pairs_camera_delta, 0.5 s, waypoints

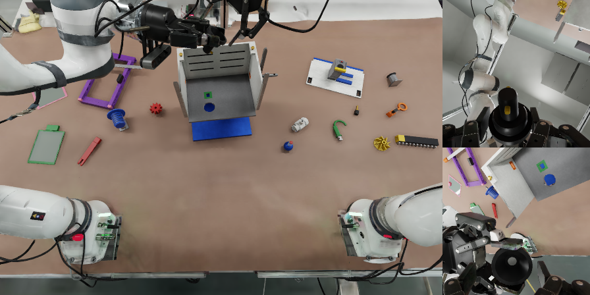R -9 -265 521, -60 51 61, 77 57 28, 76. L -7 -259 531, 97 23 -6, 20 -67 72, 52. Camera 935, -1 -35 -94

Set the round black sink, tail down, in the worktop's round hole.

R: position x=+4 y=+1 z=+5 rotation rx=+0.9 ry=+0.3 rz=-0.4 grip=+1 | L: position x=+0 y=+0 z=-1 rotation rx=+0.1 ry=+0.0 rz=-0.1 grip=-40
